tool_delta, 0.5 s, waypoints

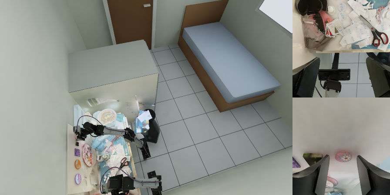R -608 1238 356, -94 20 -27, -28 1 96, 51. L -204 1265 -11, -46 87 -14, -26 2 96, 87. Camera 1583, 0 85 52, 100 0 0

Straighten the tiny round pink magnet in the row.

R497500504499499501499 L500500500
